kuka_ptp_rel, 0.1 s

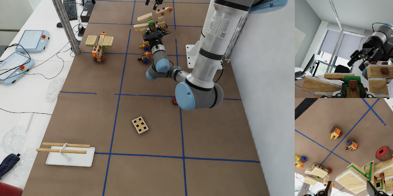R joints 31 -49 126 -100 97 -145, 414 -37 369, 36 35 -87, -63 77 5, 77. L joints -29 -116 -79 -222 -91 -38, 399 105 327, 21 -95 21, -94 -14 31, 32. Camera 385 1124 1007, 2 -57 -82, -100 -4 0

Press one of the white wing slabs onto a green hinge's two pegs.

R: PTP_REL {A1 -2.68, A2 -4.58, A3 0.32, A4 7.89, A5 -4.75, A6 -7.08}
R: GRIP(45.3)
L: PTP_REL {A1 -0.41, A2 -0.25, A3 -0.25, A4 2.07, A5 -1.25, A6 -6.09}
L: GRIP(0.0)
